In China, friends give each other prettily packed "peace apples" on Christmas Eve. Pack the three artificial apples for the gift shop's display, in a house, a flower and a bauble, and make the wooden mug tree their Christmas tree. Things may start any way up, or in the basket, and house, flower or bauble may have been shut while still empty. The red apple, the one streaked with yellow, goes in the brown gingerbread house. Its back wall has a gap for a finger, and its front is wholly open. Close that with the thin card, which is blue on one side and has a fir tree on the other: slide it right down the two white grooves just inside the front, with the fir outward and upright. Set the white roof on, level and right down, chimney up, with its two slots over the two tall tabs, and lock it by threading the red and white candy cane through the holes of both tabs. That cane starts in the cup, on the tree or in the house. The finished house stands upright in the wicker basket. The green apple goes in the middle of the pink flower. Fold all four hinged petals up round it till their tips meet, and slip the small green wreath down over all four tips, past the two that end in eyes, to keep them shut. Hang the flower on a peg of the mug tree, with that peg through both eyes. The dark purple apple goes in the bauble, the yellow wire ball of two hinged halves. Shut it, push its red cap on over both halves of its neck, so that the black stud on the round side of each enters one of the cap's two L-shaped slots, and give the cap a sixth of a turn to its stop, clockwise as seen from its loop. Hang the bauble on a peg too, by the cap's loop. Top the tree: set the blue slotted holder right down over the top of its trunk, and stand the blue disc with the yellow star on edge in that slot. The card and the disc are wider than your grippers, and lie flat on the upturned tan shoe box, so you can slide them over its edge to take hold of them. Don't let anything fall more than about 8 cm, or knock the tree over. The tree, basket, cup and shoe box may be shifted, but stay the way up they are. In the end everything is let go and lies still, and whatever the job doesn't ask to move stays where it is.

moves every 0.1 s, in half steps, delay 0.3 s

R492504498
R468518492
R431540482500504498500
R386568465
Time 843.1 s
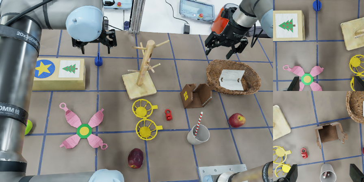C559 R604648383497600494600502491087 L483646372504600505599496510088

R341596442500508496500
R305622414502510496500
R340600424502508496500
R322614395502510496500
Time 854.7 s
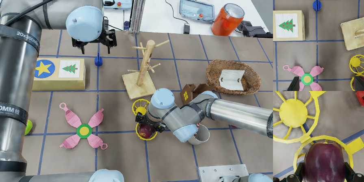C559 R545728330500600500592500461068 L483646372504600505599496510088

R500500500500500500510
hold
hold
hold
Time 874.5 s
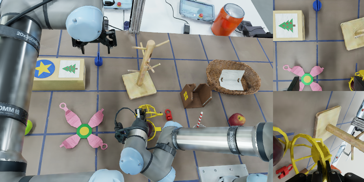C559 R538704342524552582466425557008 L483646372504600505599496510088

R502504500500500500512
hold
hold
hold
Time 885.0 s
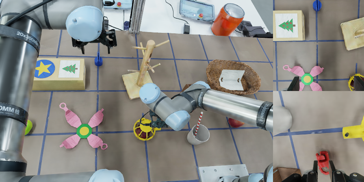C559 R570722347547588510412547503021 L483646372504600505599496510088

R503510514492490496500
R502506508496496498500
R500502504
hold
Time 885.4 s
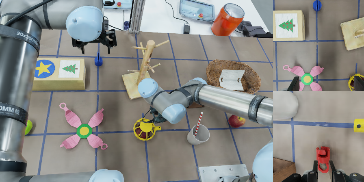C559 R572725351549587507414550489021 L483646372504600505599496510088

hold
hold
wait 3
R504512500500500500515
R510522499500500500515
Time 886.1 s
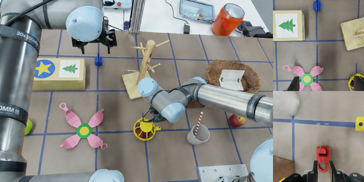C559 R572725351549587507414550488021 L483646372504600505599496510088

R514532499500502498515
R520540499500502498515
R516534499500502498509
R518534499
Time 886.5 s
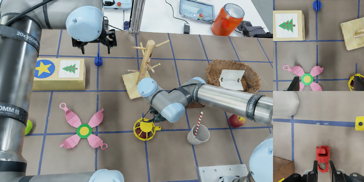C559 R572727351550587507414550489027 L483646372504600505599496510088

R520536499
R522538501
R522538501
R520534501
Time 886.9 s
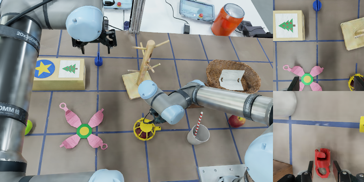C559 R574731351550586507414551490036 L483646372504600505599496510088

R516524501
R510516501
R506508498500500500463
R504504498500500500463
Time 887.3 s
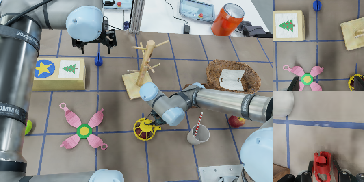C559 R577735351550586507414551490036 L483646372504600505599496510088

R502502498500500500463
hold
R502502500500500500469
R502502500500500500469
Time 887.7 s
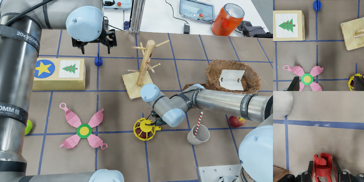C559 R577736351550586507414551490031 L483646372504600505599496510088

R502502500498500500469
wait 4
R500490498
R500478498
R500466498
R498454500
R498448502
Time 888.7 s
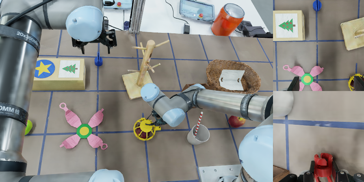C559 R578736351551586506415551489031 L483646372504600505599496510088

R498448502
R498450502
R498462502
R498474502
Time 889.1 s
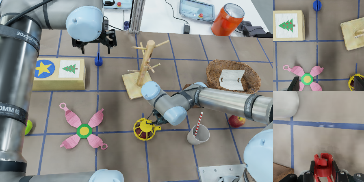C559 R578731351551586506415551489031 L483646372504600505599496510088

R498484502
R498490502
R498494500
hold
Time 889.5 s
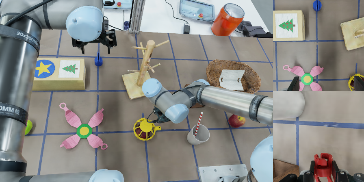C559 R578727351551586506415551489031 L483646372504600505599496510088

hold
hold
hold
hold
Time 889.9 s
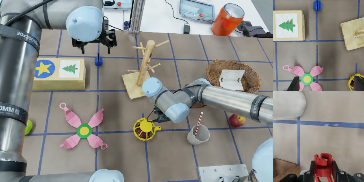C559 R577726351550586506415551489031 L483646372504600505599496510088

R500504498502504502490
R500508494508514508490
R503516486515528519490
R503520480524546531490
R500524472531564544490
R498524468537580554490
R492520463540592565490
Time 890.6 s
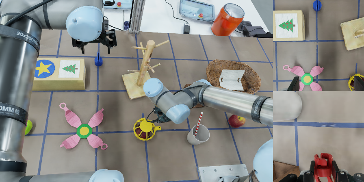C559 R577727350547588506412547498031 L483646372504600505599496510088

R488514461540600570490
R482506459538602574490
R480496459536602576490
R478486459532596576490
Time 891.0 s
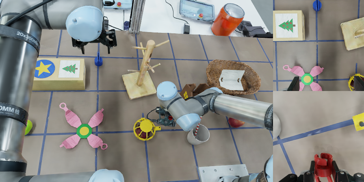C559 R576730346524597509410518540030 L483646372504600505599496510088

R478478461526588572490
R478474465520576565490
R482474469515562555490
R485478477511544543490
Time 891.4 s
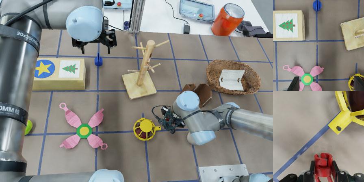C559 R574730341501599517430488570030 L483646372504600505599496510088

R491484485506528526490
R496490492503516516490
R498494496502508508490
hold
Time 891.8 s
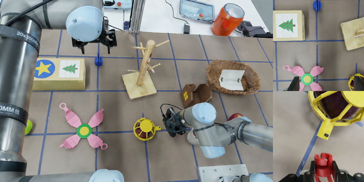C559 R572727338484596525453470583030 L483646372504600505599496510088

hold
R500502500502502502490
R500506500502508504490
R498512500506514506490
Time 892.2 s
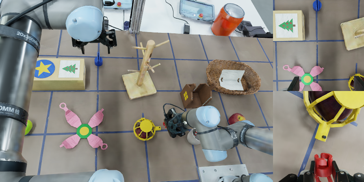C559 R572726337482595526457468585030 L483646372504600505599496510088

R494520498507522512490
R492524496511530517490
R492524492513536523490
R493520488514540527490
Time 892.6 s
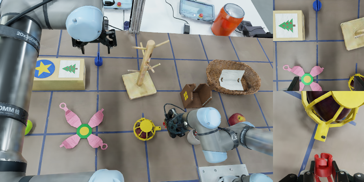C559 R572727337481594529462466586030 L483646372504600505599496510088

R495514482514542529490
R495506478512540531490
R497502476512536529490
R497498478509530525490
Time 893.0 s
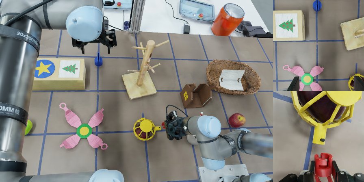C559 R571730336476589539482457588030 L483646372504600505599496510088

R499496482507522518490
R499498488503514512490
R500498492502508506490
R500500496
